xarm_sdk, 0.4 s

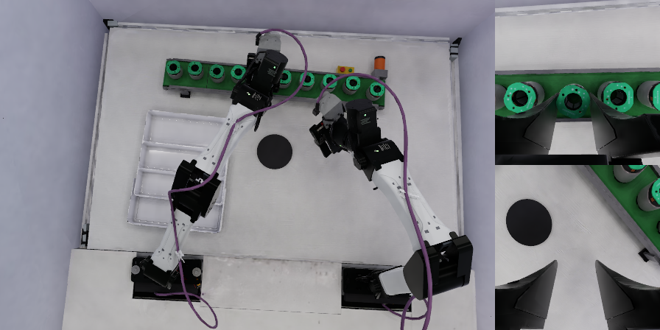R 404 -121 117, 45 45 -77, 70 -71 0, 56. L 580 54 87, 74 -5 -67, -7 -100 -1, 44. Camera 159 77 1064, 15 1 -99, 5 -100 0
right.set_servo_cartesian([403.7, -121.2, 116.7, -179.7, -39.6, 44.2])
right.set_gripper_position(513)
left.set_servo_cartesian([579.9, 53.7, 87.3, -179.5, -48.2, -4.2])
left.set_gripper_position(400)

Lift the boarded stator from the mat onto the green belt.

right.set_servo_cartesian([403.6, -121.2, 116.6, -179.7, -39.5, 44.2])
left.set_servo_cartesian([583.5, 57.5, 83.9, -180.4, -48.1, -3.0])
left.set_gripper_position(0)
